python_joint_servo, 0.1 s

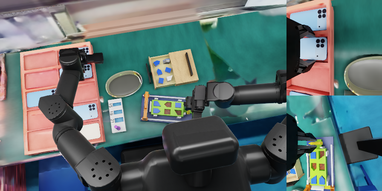R joints -64 -54 105 -126 37 6 70, 254 -142 83, 0 0 -100, 25 97 0, 17. L joints -58 36 -72 -46 -20 13 -68, 536 387 47, 0 11 -99, -100 -3 -1, 79. Camera 65 122 1175, 25 -4 -97, -14 -99 0
right.servo_j([-1.123, -0.943, 1.837, -2.199, 0.654, 0.098, 1.219])
right.gripper.move(0.017)
left.servo_j([-1.019, 0.631, -1.252, -0.810, -0.353, 0.221, -1.188])
left.gripper.move(0.079)

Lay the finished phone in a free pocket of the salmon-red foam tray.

right.gripper.move(0.016)
left.servo_j([-1.018, 0.618, -1.252, -0.781, -0.352, 0.208, -1.180])
left.gripper.move(0.066)
